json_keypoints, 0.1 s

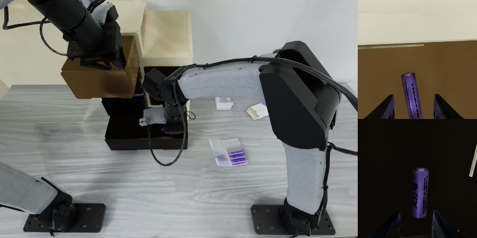R 276 20 44, 18 9 -98, 98 10 19, 30. L 280 148 303, 35 -18 -92, -3 -98 18, 37. Camera -85 -8 573, 60 1 -80, 1 -100 -1
{"right": {"points": [254.3, 9.8, 161.5, 251.3, 17.6, 39.2, 300.5, 22.9, 48.7]}, "left": {"points": [238.1, 169.6, 413.1, 279.3, 119.7, 308.1, 280.8, 176.0, 297.5]}}

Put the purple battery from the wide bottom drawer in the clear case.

{"right": {"points": [259.7, 19.1, 148.7, 255.4, 24.6, 26.2, 305.3, 29.7, 35.3]}, "left": {"points": [238.1, 169.7, 413.1, 279.3, 119.7, 308.1, 280.8, 176.0, 297.5]}}
